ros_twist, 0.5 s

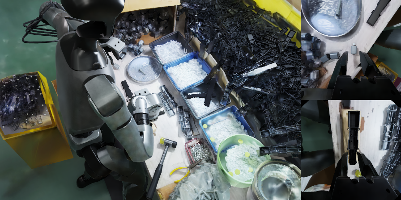R 148 -63 45, 0 24 -97, 100 -5 -1, 22. L 138 262 40, 18 -34 -92, -88 -47 0, 27. Camera -65 -563 995, 23 51 -83, 91 -41 0

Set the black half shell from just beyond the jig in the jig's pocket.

right_twist: {linear: {x: -0.002, y: -0.005, z: -0.012}, angular: {x: -0.09, y: 0.17, z: 0.00}}
right_gripper: {position: 0.000}
left_twist: {linear: {x: -0.004, y: -0.004, z: -0.037}, angular: {x: -0.02, y: 0.01, z: -0.02}}
left_gripper: {position: 0.027}
